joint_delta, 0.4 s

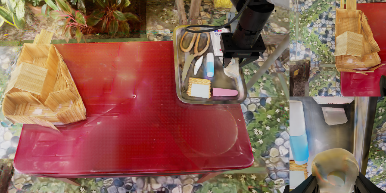R joints 7 125 104 -74 2 12, 395 -264 74, -9 -4 -99, -7 -100 5, 41. L joints 14 77 98 -83 6 12, 277 360 318, 47 1 -88, 1 -100 -1, 98. Camera 45 1 568, 45 -1 -89, -2 -100 0

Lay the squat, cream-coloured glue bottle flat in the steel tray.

R501506471532495502487
